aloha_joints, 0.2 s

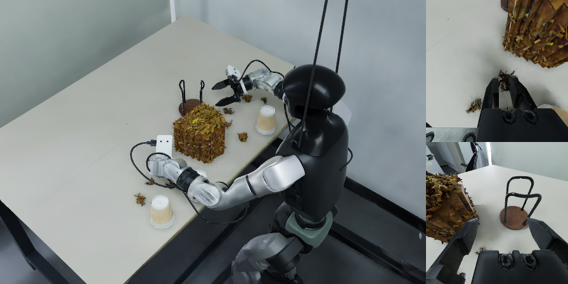R joints -55 -29 -1 50 10 13 58, 436 -132 99, 62 70 -37, 74 -67 -3, 82. L joints -52 43 -15 35 -5 30 -63, 385 165 52, 43 -57 -70, -79 -62 2, 16. Camera -321 786 1145, 44 -52 -73, -76 -65 0
[-0.900, 0.753, -0.265, 0.612, -0.089, 0.521, -1.105, 0.19, -0.952, -0.508, -0.023, 0.875, 0.179, 0.235, 1.011, 1.00]

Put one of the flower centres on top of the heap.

[-0.903, 0.755, -0.264, 0.602, -0.091, 0.531, -1.107, 0.15, -0.952, -0.508, -0.023, 0.875, 0.179, 0.235, 1.011, 1.00]
